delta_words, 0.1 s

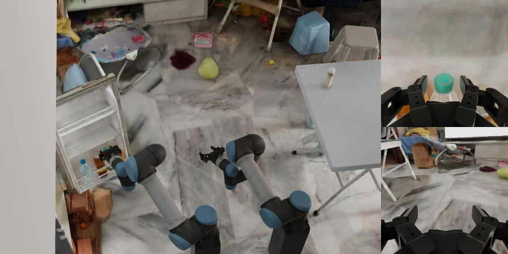R 102 2475 1891, -55 29 78, 82 5 56, 85. L -512 2289 1749, -48 38 79, 85 -2 53, 52. Camera 2800, 0 76 65, 100 0 0

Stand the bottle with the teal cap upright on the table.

R open 1 L close 4
